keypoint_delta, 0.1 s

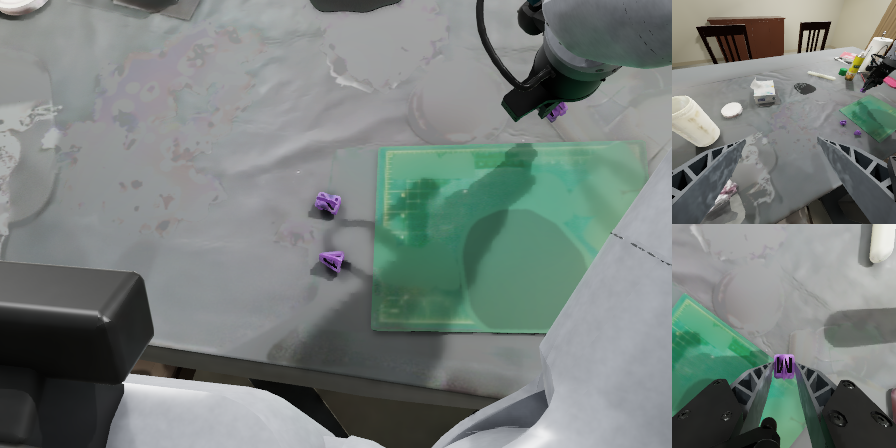R 100 791 434, -8 98 16, 84 -2 55, 21. L -540 561 308, 41 59 69, 87 -1 -50, 83. Camera 858, -16 92 36, 99 17 0

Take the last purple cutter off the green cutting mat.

R429508546515500502472500487
